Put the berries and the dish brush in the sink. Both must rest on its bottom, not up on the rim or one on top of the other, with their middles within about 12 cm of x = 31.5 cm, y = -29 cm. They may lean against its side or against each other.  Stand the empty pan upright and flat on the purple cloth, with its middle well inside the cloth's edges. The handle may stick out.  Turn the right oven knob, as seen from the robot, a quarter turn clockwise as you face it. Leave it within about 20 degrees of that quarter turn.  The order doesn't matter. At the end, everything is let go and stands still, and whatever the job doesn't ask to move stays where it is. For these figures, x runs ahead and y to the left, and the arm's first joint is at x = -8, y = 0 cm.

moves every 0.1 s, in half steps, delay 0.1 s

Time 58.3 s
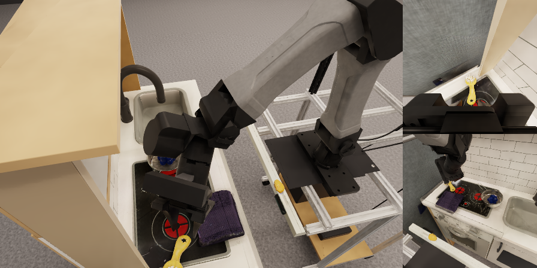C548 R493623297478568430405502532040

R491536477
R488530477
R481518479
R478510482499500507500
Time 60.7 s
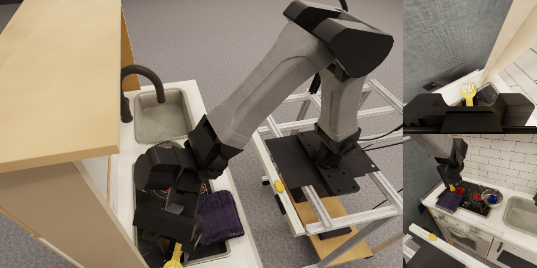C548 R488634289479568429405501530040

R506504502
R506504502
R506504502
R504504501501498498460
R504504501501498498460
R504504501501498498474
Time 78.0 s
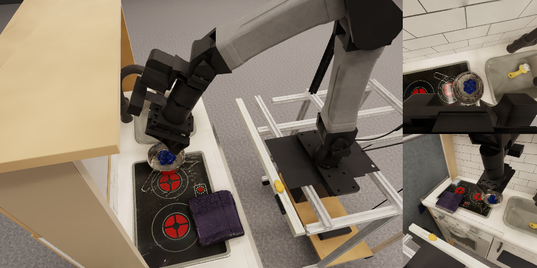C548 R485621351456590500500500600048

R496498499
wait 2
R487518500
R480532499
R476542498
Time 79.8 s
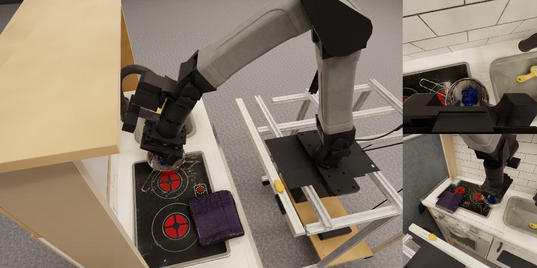C548 R481633351459591500499500600048

R480496499499502510500
R482496500501502508500
R484498500499502507500
R490500499
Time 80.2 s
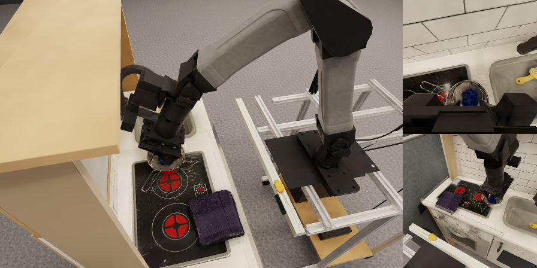C548 R480632351456590500499500600048

R496502499
hold
hold
R506502499
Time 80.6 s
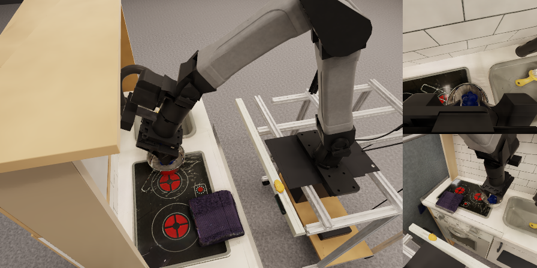C548 R478632351454589500500500600048

R506504499
R506504499
R506504499
R506504499
R506502499
R506504499
R506504499500498497460
R506502499500498497460
R506502499500500497465
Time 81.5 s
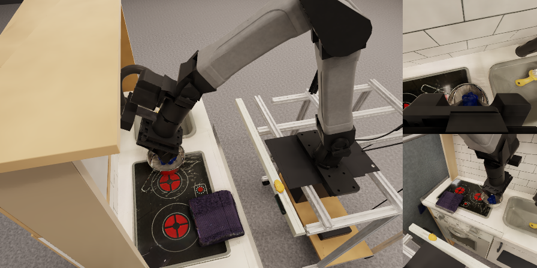C548 R478632351454589500500500600033

R506504499500500497470
R506504499500500497471
R506502499500500497472
R506504499500500497472
R506504499
R504502501
R504504501
R504502501
R506502499
R504502501
R504502501
R504502501
R504502501
R504502501
R504502501
R504502501
R504502501
R504484501
R504464501
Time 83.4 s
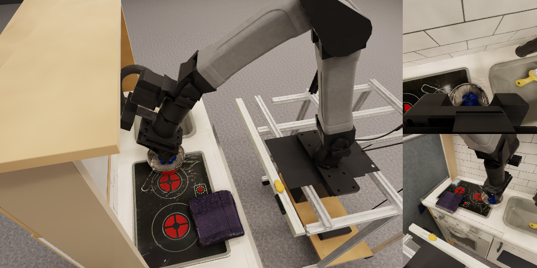C548 R478632351454589500500500600029

R515438504
R518412510
R532404518501498508490
R542398525501496514490
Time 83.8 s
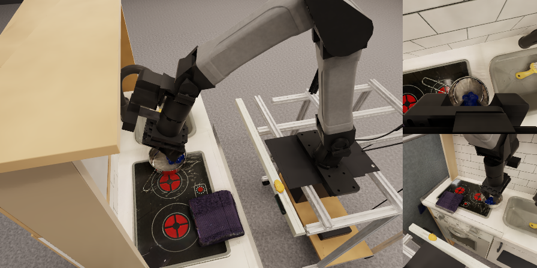C548 R484630351464593500500500600029

R551404532502496517490
R541432526501496514490
R545450530499496510490
R546456536499494507490
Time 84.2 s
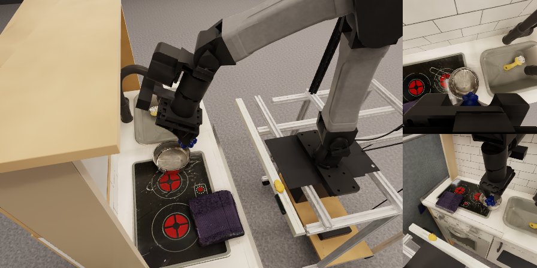C548 R492619355462593501500499600029

R557450547498494509490
R536448538500494513490
R514450548500492513490
R497456560501490511490
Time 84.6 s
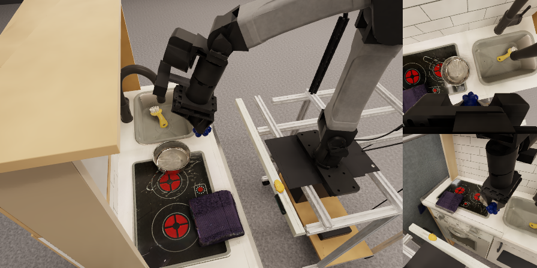C548 R502616362466594501501500600029

R489456576499488510490
R476456566501492514490
R463462566501490514490
R459468565501488511490
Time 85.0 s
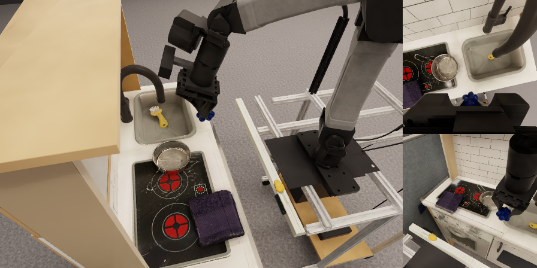C548 R503613373467594500502501600029

R453468578502488510490
R459470568503492513490
R462468570504492511490
R462466570504490511490
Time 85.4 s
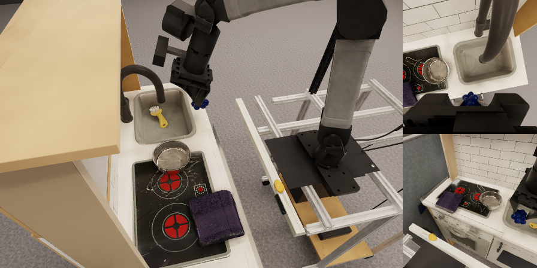C548 R500612383469595498499502600028

R454466584504490511490
R461470572504492511490
R464472571504492511490
R462476570504492508490
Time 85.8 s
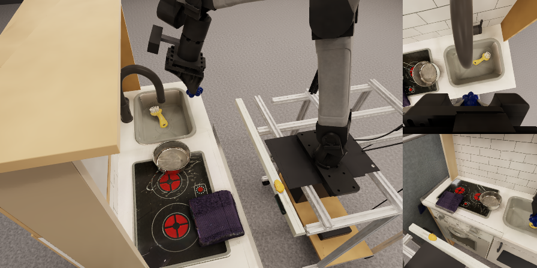C548 R496610395470595498498502600028

R455476582504492508490
R462478570504494511490
R463500560504494508490
R459518549502492507490
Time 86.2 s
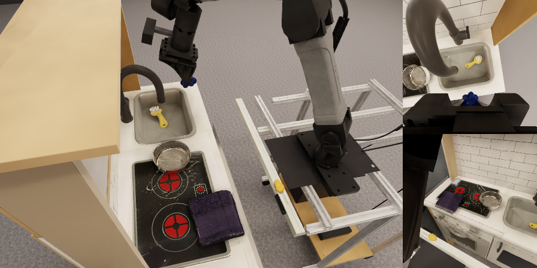C548 R491610405471596497497502600028

R443532556503492505490
R452522546504494508490
R456528537505494509490
R457532529507496511490
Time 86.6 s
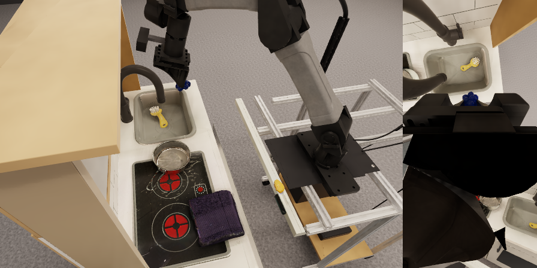C548 R487619410475597494494504600028

R445542532508496512490
R439558530510496513490
R437564526512496517490
R439560520515498520490
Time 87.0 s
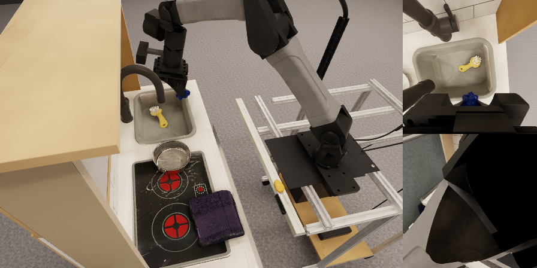C548 R485629411480598491494508600028

R440554513513498522490
R445544509513498519490
R456550505510498516490
R466552503508500512490
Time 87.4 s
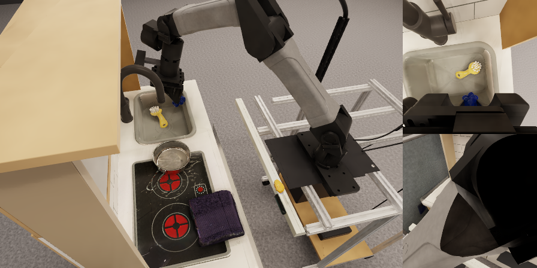C548 R481636411476597493492505600028

R473550504507502511490
R472538505509502510490
R472524508509502510490
R474518509509502510490
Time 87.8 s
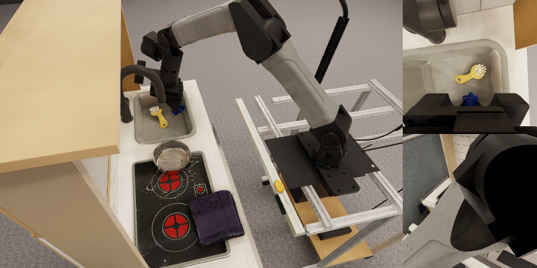C548 R480643409475597492491506599028

R475518511509504510490
R475520511509502510490
R475520508511502509490
R475516511511502509490
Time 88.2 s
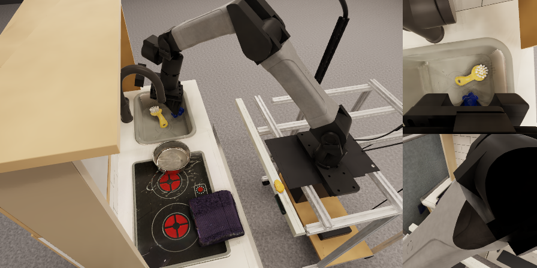C548 R480646409475596492492506599028

R475512511511502509490
R474506515511502509490
R476502516509502510490
R476500516509502510490
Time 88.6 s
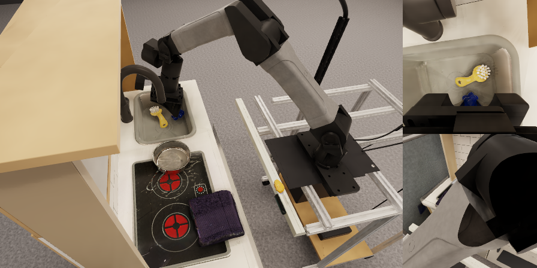C548 R480647408475597492492506599028

R476498516509502510490
R476498516509502510490
R476498516509502510515
R477498512508500509515
R481496510506500508515
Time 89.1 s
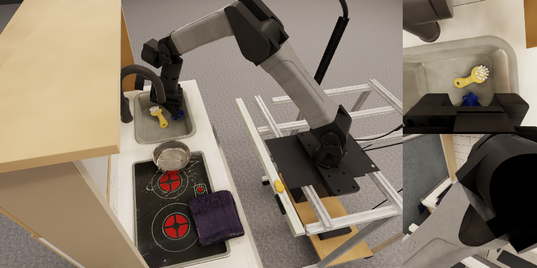C548 R479648409474596494493504600036

R485496506505500507500
R492496501
R498496499
R498494499
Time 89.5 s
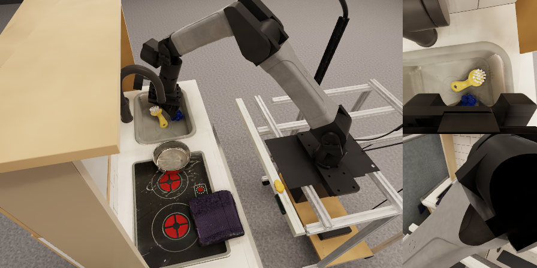C548 R477648410471596496493501600043

R500494500
R500494500
R500494500
R500494500
R500494500
R500494500
R500494500
R500494500
R500494500
R500494500
R500494500
R500494500
R500494500
R500494500
R502478501
R503464505
R505434512
R503404521
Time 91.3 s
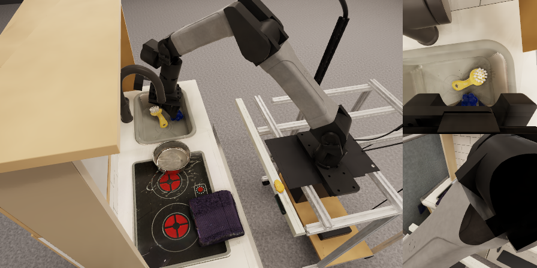C548 R478648409473596495493503600043

R515384528
R531376528503500505500
R571384528502500507500
R602396528502500507500
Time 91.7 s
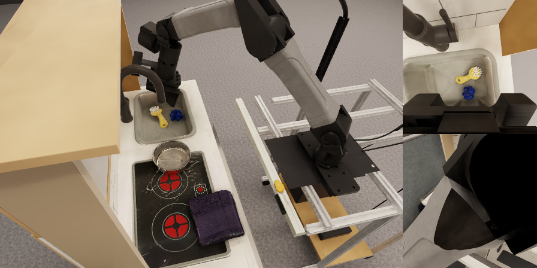C548 R479634411471596497493501600043

R610422503499500507500
R599448478496498507500
R577466457495496509500
R544482438495494512494
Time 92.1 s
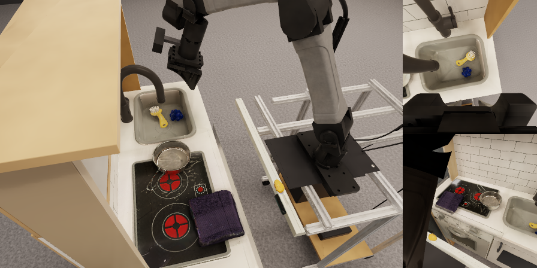C548 R497620412470595499497500600043

R516488430498496514494
R497490425500496518500
R482492441502498517500
R476494438500500518500
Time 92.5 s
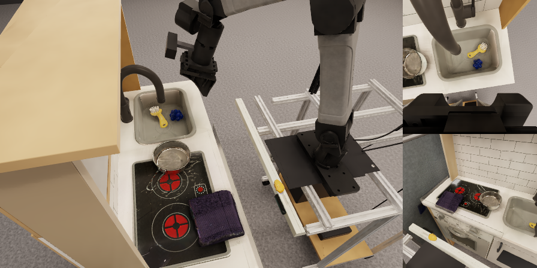C548 R504618400470595497495502600037

R473496436502502520500
R476500420500502518500
R476496438500502516500
R464496444503504515500
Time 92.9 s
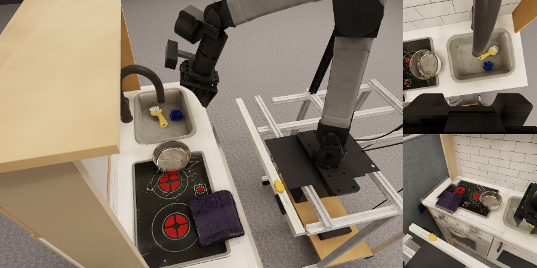C548 R504618387466594496493502600037

R457500446503508515500
R455504432503508513500
R462504445501506511500
R455502454503508513494
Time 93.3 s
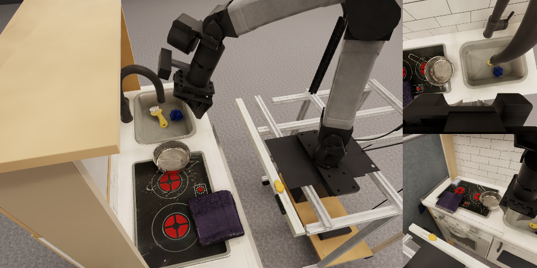C548 R499618376463593495493503600037

R451502465504510514494
R450502466505510512500
R450506463502506510500
R460508477502506507500
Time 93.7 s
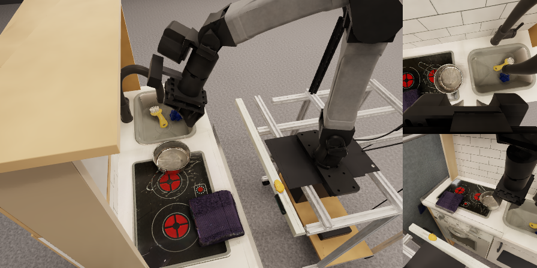C548 R493618368459591496494502600031

R462510489502506507500
R461510494502506507500
R460512492502504507500
R460510492502504507500
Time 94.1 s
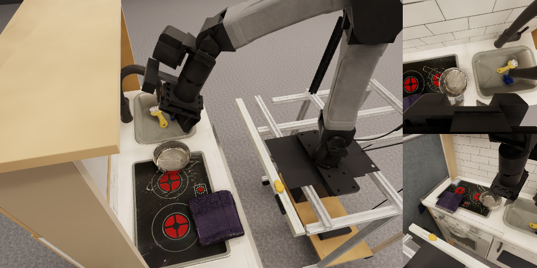C548 R491618364458591497496502600031

R460508492502504507500
R460508495502504507500
R460508495502502507500
R464510496503502505500
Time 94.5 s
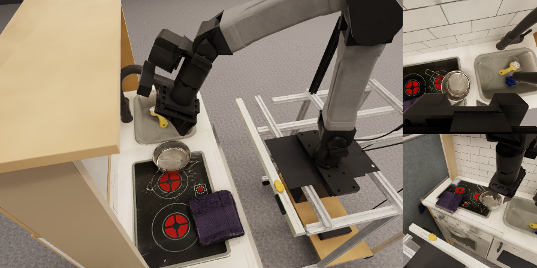C548 R489618362457590497497502600031

R469510500
R472508503
R474508507
R474508507
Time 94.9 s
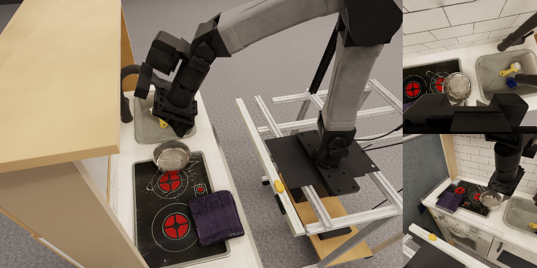C548 R488618361457590498497501600031

R475508505
R475508505
R481508505
R486504504
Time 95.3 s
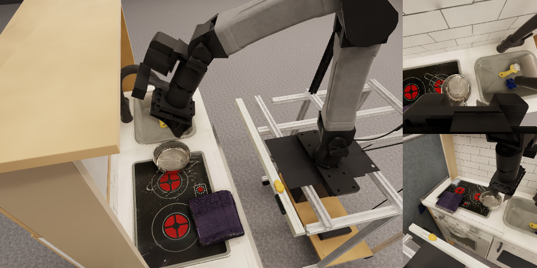C548 R486619361457590498497500600031

R492500501
R496498499
R500500500
hold
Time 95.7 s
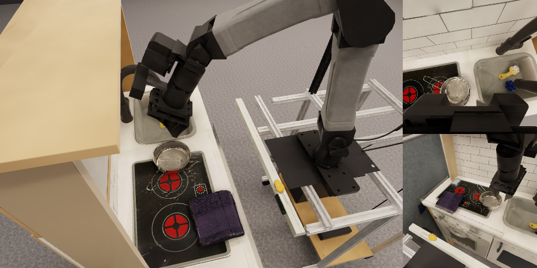C548 R484619362455589499497500600031

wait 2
R507524501
R510542501
R513550500
R514558499
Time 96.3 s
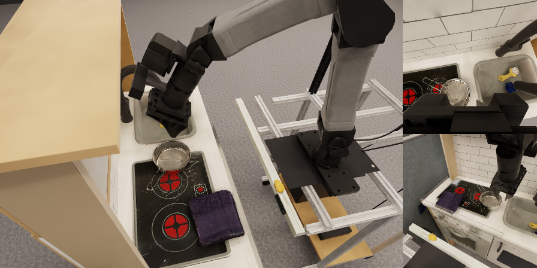C548 R483621362453588499497499600031

R508554499
R501546498
R501540498
R504534498
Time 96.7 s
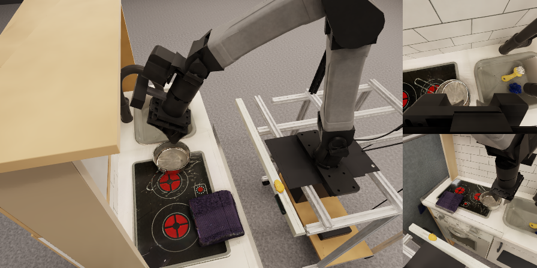C548 R483627362454589499497500600031

R507534498
R509534495
R511534496
R512534495
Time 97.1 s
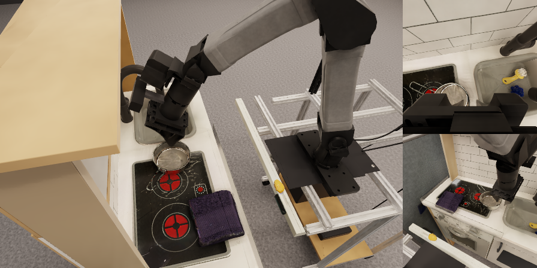C548 R481629362453588499497499600031

R515530494
R518524494498500493500
R519522495498500493500
R521520497498500493500
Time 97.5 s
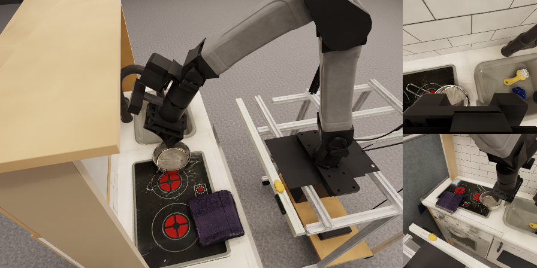C548 R480631362453588499497499600031

R521520497498500493500
R521520497498500493500
R518518497
R513512497
R507504498
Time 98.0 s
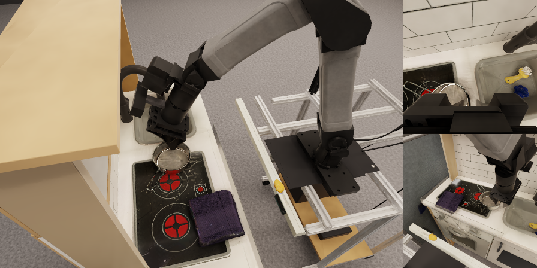C548 R482633362455589499497500600031

R503500500
hold
R500498500499500502469
R500498500500500500469
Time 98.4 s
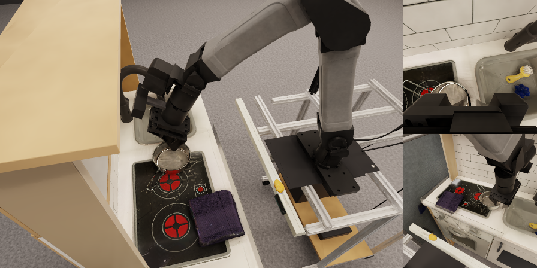C548 R483633361456590499497500600024

R500498500500500500482
hold
hold
hold
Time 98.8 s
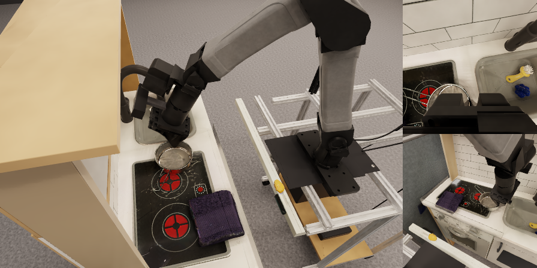C548 R483633361456590499497500600004

R500490500
R500484500
R500468500
R499452502
R500440500
R496428502
R493430502502500507496
R493434502502500507496
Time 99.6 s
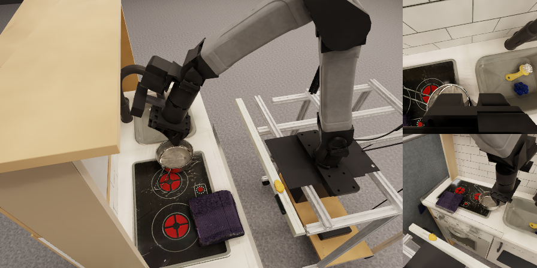C548 R483631361458591498497501600004

R493444502502500507496
R492452501502500507496
R492456501501500508496
R492456501501500508496
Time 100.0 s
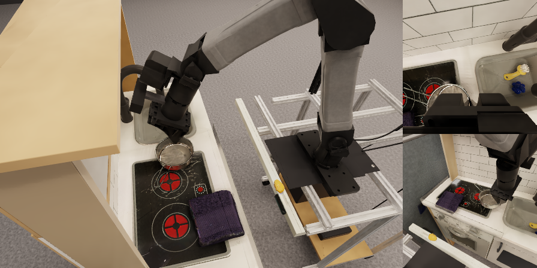C548 R484629361459591498497501600004

R490456499501500508496
R490456502501500508496
R489460501501500508496
R489470501502500507496
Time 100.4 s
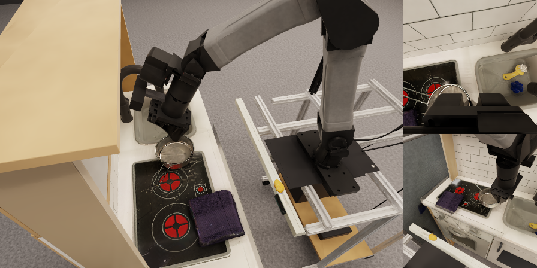C548 R483626361457590499497500600004

R497488500
R503504500
R507510498
R504508498
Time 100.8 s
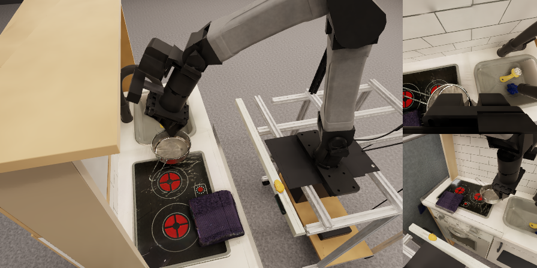C548 R482622362454589499497500600004

R503508500
R501508498
R501508498
R501506498
R501506498
R501506498
R501506498
R512508486
R520508475
R537510453
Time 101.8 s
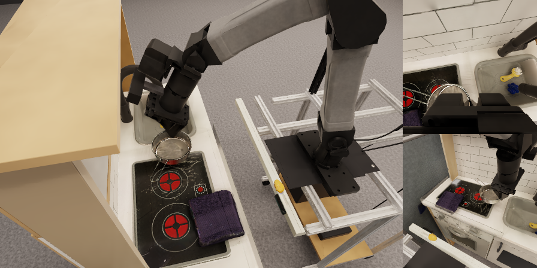C548 R483623361455589499497500600004

R547504438
R534492447499502507496
R526482446500504513496
R522482448501506514496
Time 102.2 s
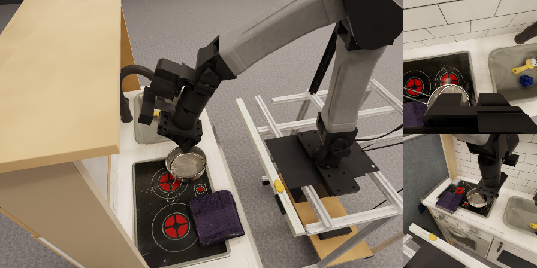C548 R492626350461592497495501600004

R530488442501506511496
R532490433499504510496
R532490433498506512496
R530490436498508512496
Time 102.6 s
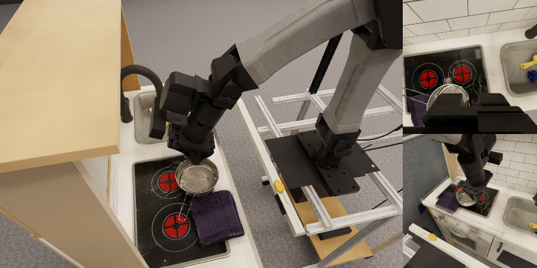C548 R499625340460592498494500600004

R531490438498508512496
R526492444499508510496
R524494452499508510496
R519496464499508510496
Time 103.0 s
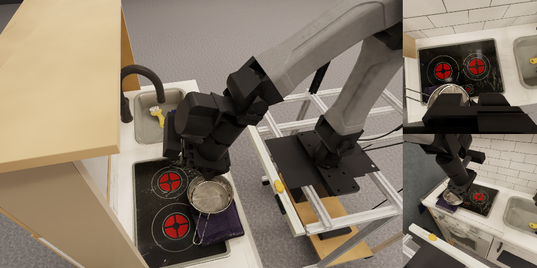C548 R506625329459591498493499600004

R515502476498508509496
R507508482498508509496
R500510487498508509496
R497508487498506509496
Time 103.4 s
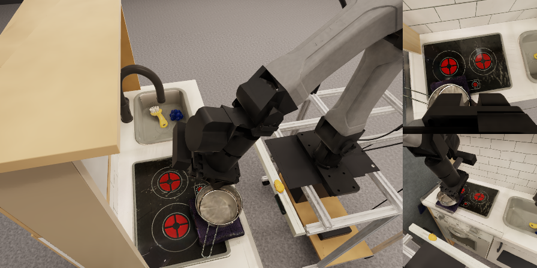C548 R510626324459591499495498600004

R492504491498504509496
R489506494498502509496
R488512498498502509496
R490518499498502509496
